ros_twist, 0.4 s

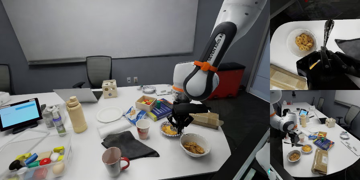R 340 143 143, -10 12 -99, 54 84 5, 7. Camera 18 590 630, 77 -48 -42, -56 -83 -7

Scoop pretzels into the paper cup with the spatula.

twist: {linear: {x: -0.045, y: 0.061, z: 0.034}, angular: {x: 0.13, y: 0.15, z: -0.63}}
gripper: {position: 0.000}
